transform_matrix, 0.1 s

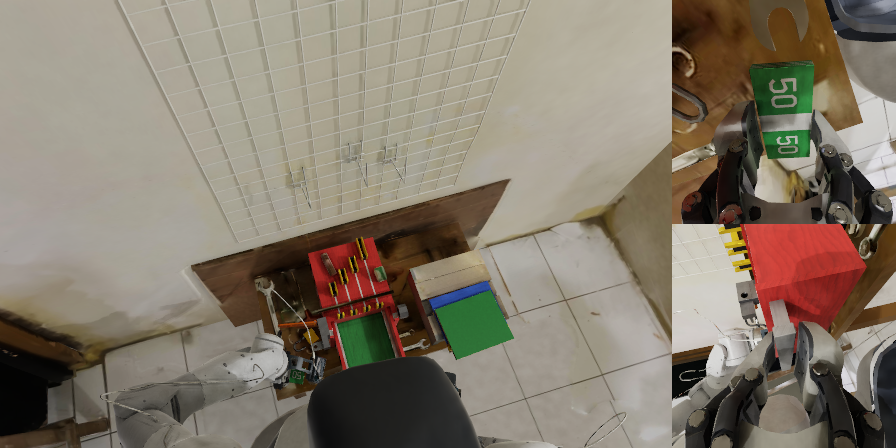R 206 -102 127, 74 63 -22, -24 -6 -97, 16. L 246 189 12, -3 -14 -99, -98 18 0, 44. Camera 54 43 1481, 41 1 -91, 0 -100 -1
right matrix: 0.624 -0.237 0.744 0.206 -0.775 -0.064 0.629 -0.102 -0.101 -0.969 -0.224 0.127; gripper: 0.016
left matrix: -0.180 -0.983 -0.031 0.246 -0.973 0.183 -0.143 0.189 0.146 0.004 -0.989 0.012; gripper: 0.044

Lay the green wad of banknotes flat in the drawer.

right matrix: 0.626 -0.242 0.742 0.196 -0.773 -0.066 0.631 -0.104 -0.103 -0.968 -0.228 0.126; gripper: 0.000
left matrix: -0.179 -0.983 -0.031 0.246 -0.973 0.182 -0.143 0.189 0.146 0.004 -0.989 0.012; gripper: 0.000
